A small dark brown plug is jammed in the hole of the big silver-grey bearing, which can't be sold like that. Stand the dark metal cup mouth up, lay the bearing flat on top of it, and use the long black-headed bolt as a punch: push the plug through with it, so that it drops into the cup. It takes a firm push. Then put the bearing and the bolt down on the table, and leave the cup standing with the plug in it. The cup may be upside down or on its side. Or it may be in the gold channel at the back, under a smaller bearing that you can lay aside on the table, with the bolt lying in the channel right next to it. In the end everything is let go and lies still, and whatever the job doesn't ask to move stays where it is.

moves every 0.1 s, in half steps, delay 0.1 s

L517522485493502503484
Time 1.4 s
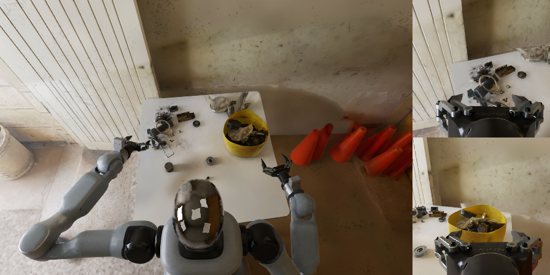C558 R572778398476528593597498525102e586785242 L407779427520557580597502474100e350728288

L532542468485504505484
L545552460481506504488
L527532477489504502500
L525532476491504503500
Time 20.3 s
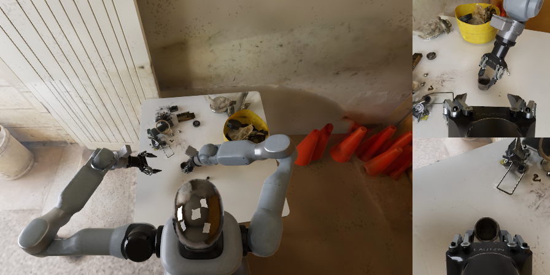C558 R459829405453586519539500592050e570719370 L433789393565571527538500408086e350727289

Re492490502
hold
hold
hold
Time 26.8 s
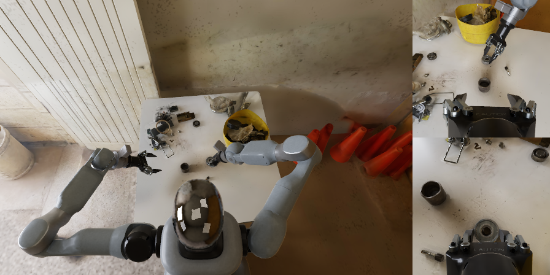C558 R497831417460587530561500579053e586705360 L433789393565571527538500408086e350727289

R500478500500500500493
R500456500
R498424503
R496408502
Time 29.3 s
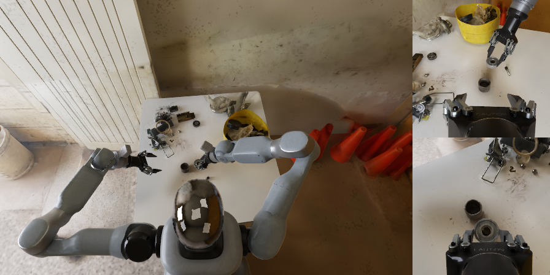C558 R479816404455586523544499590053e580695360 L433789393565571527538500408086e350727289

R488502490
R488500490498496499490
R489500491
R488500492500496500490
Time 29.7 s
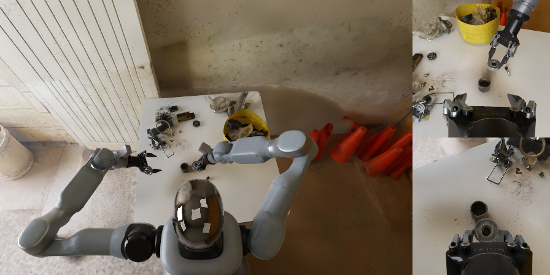C558 R476815402455587521541499591053e577694360 L433789393565571527538500408086e350727289

R488500492e483488504
R486500489499496502490e481488504
R489502488498494499490
R497504493
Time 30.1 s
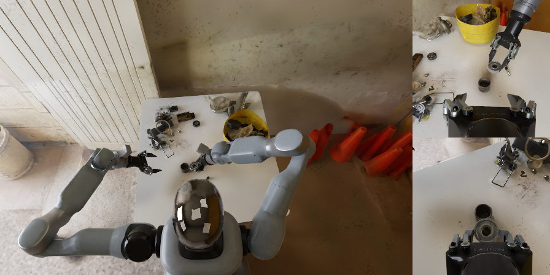C558 R474815400454587519538500592053e575693361 L433789393565571527538500408086e350727289

R500502500
hold
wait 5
R484502506
R466504512
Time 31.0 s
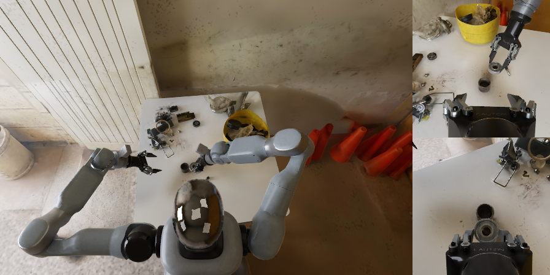C558 R473816400454587519538500592053e573693362 L433789393565571527538500408086e350727289

R461504516
R466504516
R471504515
R471504512
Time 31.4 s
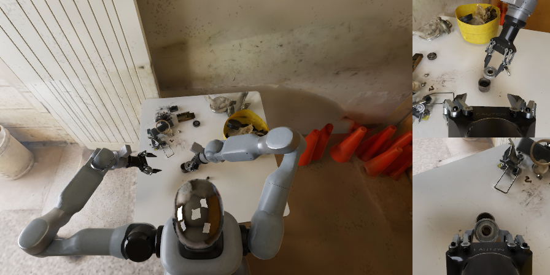C558 R465817403454587519538500593053e567695365 L433789393565571527538500408086e350727289

R476504511
R477504509
R480508509
R483510508
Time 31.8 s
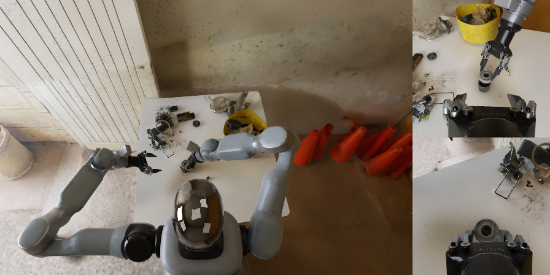C558 R461818405454587519538500593053e564697367 L433789393565571527538500408086e350727289

R491508503
R496508502e507518504
R497512501e508520505
R499514502
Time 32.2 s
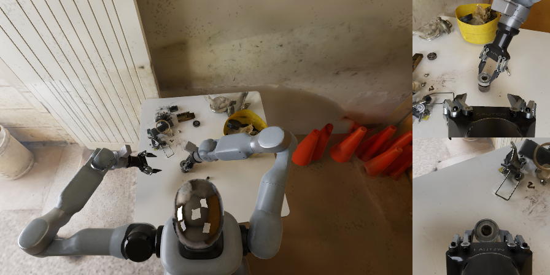C558 R460820405454587519538500592053e563699368 L433789393565571527538500408086e350727289

R499514502
R499514502
R500510500
hold
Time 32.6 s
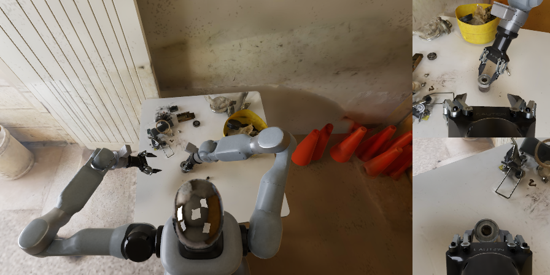C558 R460822405454587519538500592053e563701369 L433789393565571527538500408086e350727289

hold
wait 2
R501502498500500500524
R501502498500500500524
R501500498500500500519
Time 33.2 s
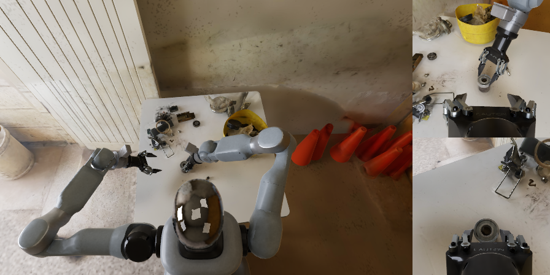C558 R460822406454587519538500592073e563701369 L433789393565571527538500408086e350727289

R500500500500500500506
hold
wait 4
R513468494
R526438488
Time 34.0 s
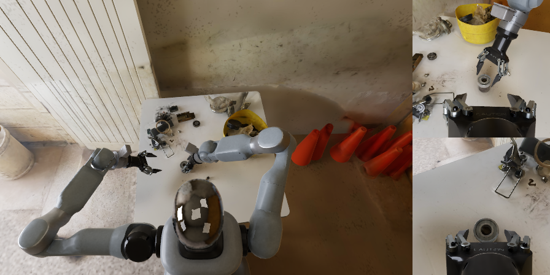C558 R461821405454587519538500592076e565699368 L433789393565571527538500408086e350727289

R541442488501486503494
R547464483500470504494
R558492492499468502500
R552502498501466503500
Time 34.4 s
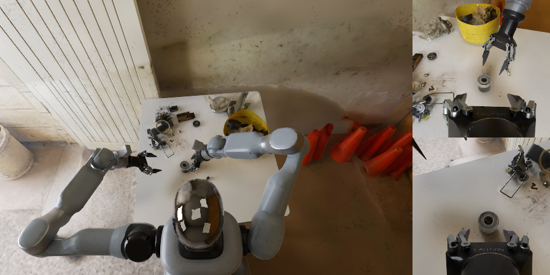C558 R470813401450586509520501598071e573694363 L433789393565571527538500408086e350727289

R552508500501464503500
R554510501501466503500
R553510503501466503500e525520495
R552512500501464503500e523526498
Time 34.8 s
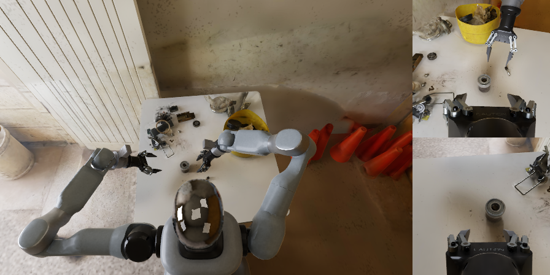C558 R482815399447585492488501599071e577696361 L433789393565571527538500408086e350727289

R548510500500466504500
R548508500500466504500
R546510503501470503500
R540510504502474501500
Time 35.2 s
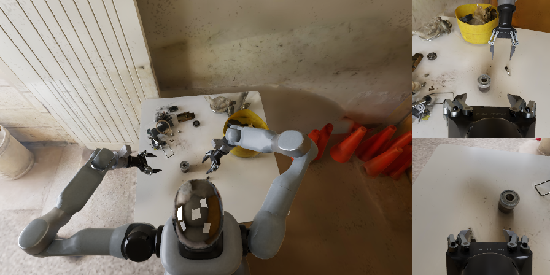C558 R490816397448583480465501594071e579699361 L433789393565571527538500408086e350727289

R532508502501478503500
R526506500499482502500e507520504
R517504504500490500500
R510500506502492501500
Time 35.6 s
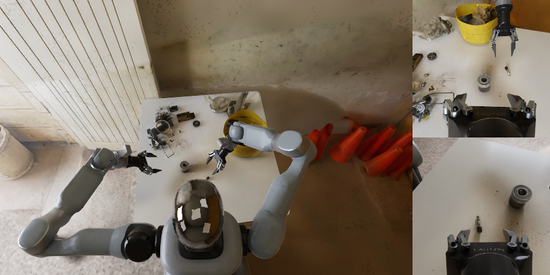C558 R496818396451583472452501588071e580702362 L433789393565571527538500408086e350727289

R513502501502490501500
R513504501501490503500
R514504500499490502500
R513502501500490500500
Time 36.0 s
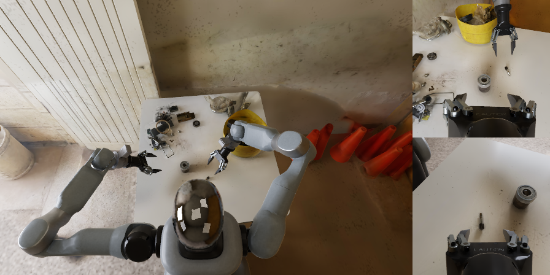C558 R499819396452582468445500584071e580704363 L433789393565571527538500408086e350727289

R512502503500490500500
R509502501500494500500
R502502504
hold
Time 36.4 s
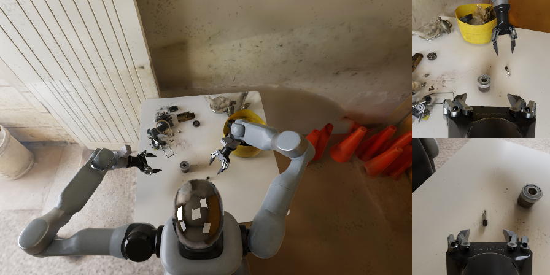C558 R501819396454582467442500581071e579705364 L433789393565571527538500408086e350727289

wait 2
R490516494
R479532484502498501500
R476540475
R479540474
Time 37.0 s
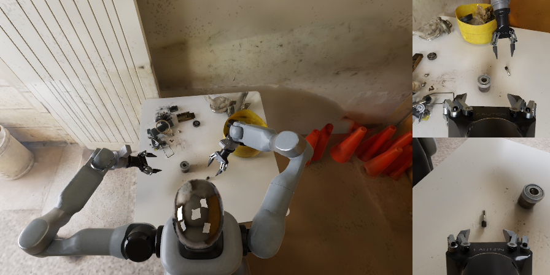C558 R497824394453582467441499581071e578707365 L433789393565571527538500408086e350727289

R482538479
R481536481
R485528486e497526508
R490522489e500524504
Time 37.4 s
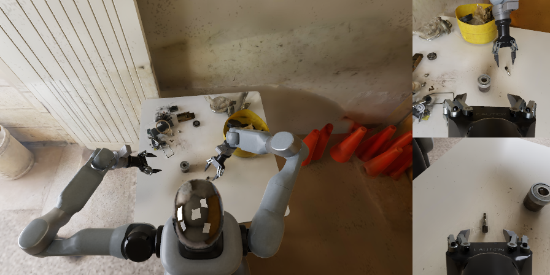C558 R494831390454582467441499581071e576710367 L433789393565571527538500408086e350727289

R493508496499500502460
R498502499500500500460
R499500502500500500460
R499500502500500500460
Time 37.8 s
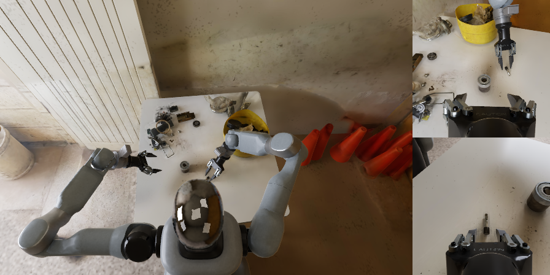C558 R493832390454582466441500581023e576712367 L433789393565571527538500408086e350727289

R499500502500500500471
R499498502500500500486
R500498500500500500489
R500500500500500500489
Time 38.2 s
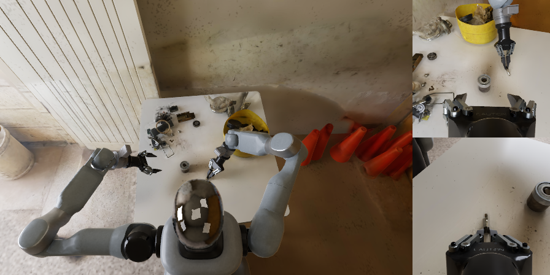C558 R493832390454582466441500581012e576711366 L433789393565571527538500408086e350727289

R500500500500500500489
R500478500
R500454500
R499426502
R498414499
R497444501e522484484
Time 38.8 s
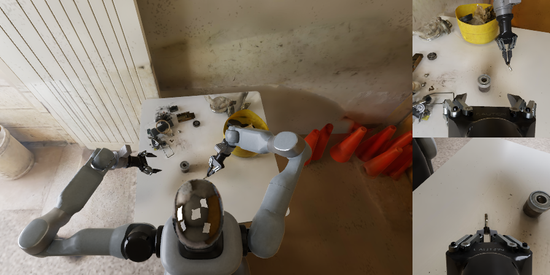C558 R493818390454582467441500581012e579706364 L433789393565571527538500408086e350727289

R500482500e514504493
R500502496
R500502496
hold
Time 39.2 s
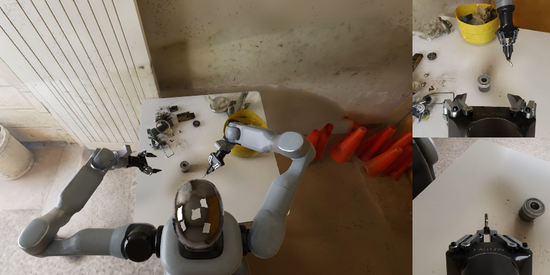C558 R493817390454582467441499581012e580705363 L433789393565571527538500408086e350727289

hold
hold
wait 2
R495492504512490496490
R487482509527482491490
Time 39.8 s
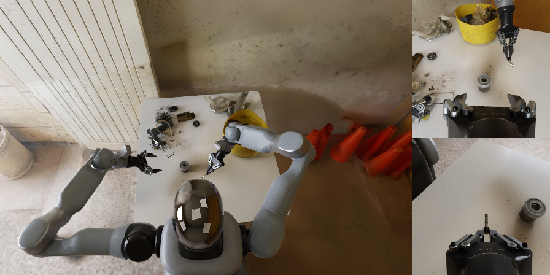C558 R493817390456584468439498579012e579703363 L433789393565571527538500408086e350727289

R477472509533478493490
R478472505531476492490
R478474505530476491490
R473472504531476492490e485466493
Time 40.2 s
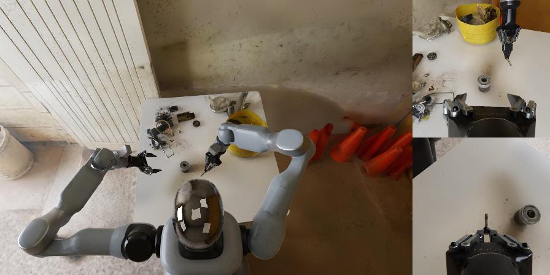C558 R490813393466592483426485566012e576695361 L433789393565571527538500408086e350727289

R474476507531478492490e487470491
R470476507530478493490
R469478508531476492490
R466480509531476492490
